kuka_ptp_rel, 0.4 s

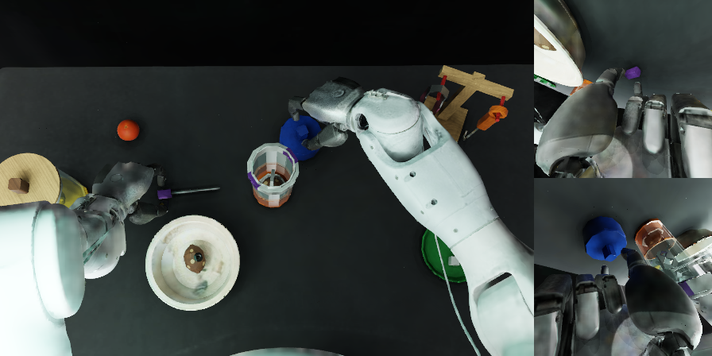R joints 60 -24 31 61 -129 21 16, 557 -64 71, -4 28 -96, -96 -29 -4, 42, tips -56 -65 200, -52 -117 200, -26 -72 102, -8 -80 92, 10 -87 83. L joints 114 -7 -98 96 -3 -51 21, 450 217 27, 4 -25 -97, 99 15 0, 30, tips -45 77 193, -44 115 193, -23 77 100, -6 82 91, 13 89 80. Camera 243 18 951, 24 -1 -97, -3 -100 0

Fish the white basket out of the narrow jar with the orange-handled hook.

R: PTP_REL {A1 0.97, A2 -1.29, A3 0.93, A4 3.17, A5 1.04, A6 3.00, A7 -0.97}
R: GRIP(43.9)
L: PTP_REL {A1 4.82, A2 -1.80, A3 0.96, A4 3.62, A5 -4.29, A6 1.08, A7 -2.70}
L: GRIP(32.9)
